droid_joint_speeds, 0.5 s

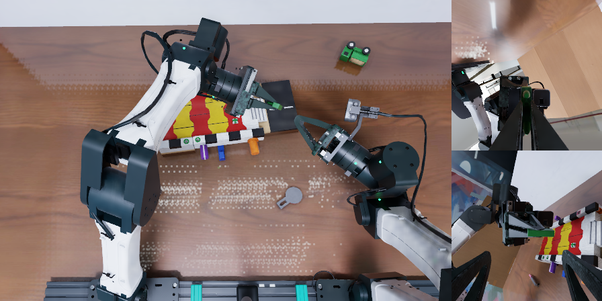R joints 5 79 21 59 -46 61, 332 -107 219, 64 76 1, 39 -32 -86, 74. L joints -22 125 106 -53 69 -81, 380 -56 203, -21 -91 -35, 81 -36 46, 9. Camera 54 30 794, 35 2 -93, 0 -100 -2

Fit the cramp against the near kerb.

[0.00, 0.00, 0.00, 0.00, 0.00, 0.00, 0.19, 0.00, -0.07, 0.00, -0.02, 0.03, 0.02, 1.00]
